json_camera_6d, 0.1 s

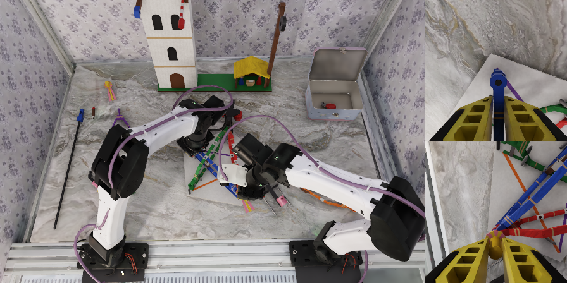R 84 140 901, -32 43 84, 10 -87 48, 14. L -60 25 1023, -11 36 93, 74 -59 32, 10. Camera 953, -2 -49 -87
{"right": {"position": [0.084, 0.140, 0.901], "rotation": [-0.941, -0.239, -0.239, 0.099, -0.871, 0.481], "gripper": 0.014}, "left": {"position": [-0.060, 0.025, 1.023], "rotation": [-0.664, -0.719, 0.207, 0.740, -0.592, 0.318], "gripper": 0.010}}

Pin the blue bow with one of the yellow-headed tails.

{"right": {"position": [0.084, 0.140, 0.903], "rotation": [-0.942, -0.240, -0.234, 0.104, -0.872, 0.479], "gripper": 0.000}, "left": {"position": [-0.060, 0.025, 1.023], "rotation": [-0.664, -0.719, 0.207, 0.740, -0.592, 0.318], "gripper": 0.000}}
